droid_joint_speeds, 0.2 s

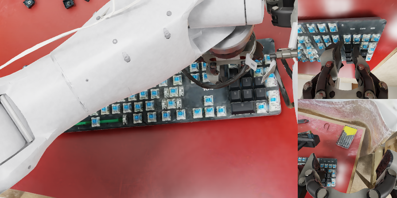R joints -88 -79 92 -126 -77 -3 63, 463 -242 194, 81 12 -57, 16 -99 2, 121. L joints 31 -116 -35 -35 52 56 -79, 392 -131 46, -1 1 -100, 10 -100 -1, 18. Camera 112 -205 848, 26 24 -94, 10 -97 -22

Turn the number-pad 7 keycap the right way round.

[0.00, 0.00, 0.00, 0.00, 0.00, 0.00, 0.00, 0.00, 0.00, -0.04, -0.05, 0.11, -0.02, -0.05, 0.10, 0.86]
